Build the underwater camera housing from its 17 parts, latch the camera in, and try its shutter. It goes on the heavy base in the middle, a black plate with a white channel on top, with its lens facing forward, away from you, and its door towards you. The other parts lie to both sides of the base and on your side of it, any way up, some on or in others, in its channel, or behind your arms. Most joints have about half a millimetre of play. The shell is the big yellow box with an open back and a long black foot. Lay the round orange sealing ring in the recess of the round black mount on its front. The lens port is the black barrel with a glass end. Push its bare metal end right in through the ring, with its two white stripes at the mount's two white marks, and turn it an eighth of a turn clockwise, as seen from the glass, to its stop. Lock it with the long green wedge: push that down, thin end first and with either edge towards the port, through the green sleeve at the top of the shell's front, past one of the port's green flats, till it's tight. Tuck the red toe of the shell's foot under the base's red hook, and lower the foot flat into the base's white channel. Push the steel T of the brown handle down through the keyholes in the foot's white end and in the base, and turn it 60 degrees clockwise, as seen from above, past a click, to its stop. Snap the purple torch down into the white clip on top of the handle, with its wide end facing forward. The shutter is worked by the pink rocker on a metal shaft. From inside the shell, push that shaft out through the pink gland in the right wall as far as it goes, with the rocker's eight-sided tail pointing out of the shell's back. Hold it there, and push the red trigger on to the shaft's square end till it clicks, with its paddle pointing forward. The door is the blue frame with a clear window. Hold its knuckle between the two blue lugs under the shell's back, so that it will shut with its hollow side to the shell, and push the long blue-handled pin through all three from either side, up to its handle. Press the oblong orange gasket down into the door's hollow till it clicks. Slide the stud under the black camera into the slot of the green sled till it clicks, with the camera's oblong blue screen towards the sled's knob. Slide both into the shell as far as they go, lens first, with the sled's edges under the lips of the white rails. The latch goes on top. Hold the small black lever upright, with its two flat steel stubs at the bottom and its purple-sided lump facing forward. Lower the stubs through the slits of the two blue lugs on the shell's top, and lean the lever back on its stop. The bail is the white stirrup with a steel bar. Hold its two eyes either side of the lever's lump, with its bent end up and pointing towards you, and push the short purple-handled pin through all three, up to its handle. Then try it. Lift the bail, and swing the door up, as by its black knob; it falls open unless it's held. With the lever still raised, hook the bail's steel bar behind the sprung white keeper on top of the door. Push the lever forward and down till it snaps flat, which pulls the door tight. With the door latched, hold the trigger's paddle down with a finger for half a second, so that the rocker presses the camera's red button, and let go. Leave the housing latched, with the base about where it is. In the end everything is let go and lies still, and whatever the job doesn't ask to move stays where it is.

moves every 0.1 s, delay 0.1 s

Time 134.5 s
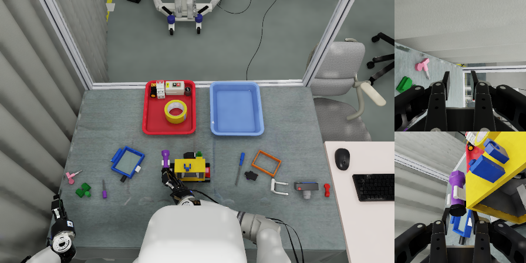C560 R471789368451526583550587502036e556755299 L370783339458525587499596472031e372724249

R511495482
R527506478502501498493
R542516476504502496493
R552523479503503494500
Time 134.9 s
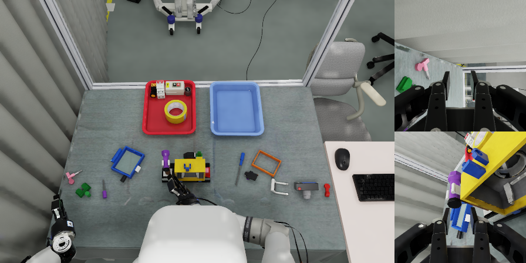C560 R479789360453525584552586503033e564755295 L370783339458525587499596472031e372724249

R553521484502504493500
R554519488501504493500
R554517490501504493500
R556515492500503492500
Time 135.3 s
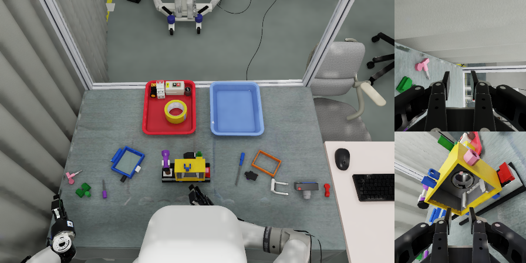C560 R501798353460527587560580502030e579754289 L370783339458525587499596472031e372724249

R556514492499502492500
R557512493499502492500
R557511493499501492500
R557509493498500492500
